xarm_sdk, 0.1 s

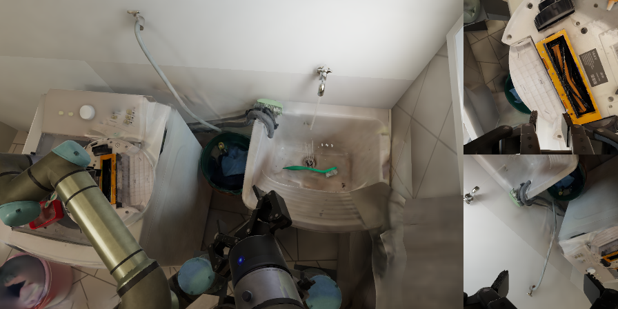R 168 19 915, 68 35 -64, -65 68 -32, 88. L 282 558 610, 28 -22 -93, 24 96 -15, 31. Camera 85 -52 1413, 34 18 -92, 13 -98 -14
right.set_servo_cartesian([167.9, 18.7, 915.3, -153.0, 44.2, -116.7])
right.set_gripper_position(850)
left.set_servo_cartesian([282.5, 557.9, 610.1, -170.7, 18.9, 168.8])
left.set_gripper_position(304)

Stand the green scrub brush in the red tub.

right.set_servo_cartesian([167.8, 18.9, 915.4, -153.1, 44.2, -116.7])
left.set_servo_cartesian([278.7, 506.1, 614.7, -170.0, 16.4, 176.8])
left.set_gripper_position(308)
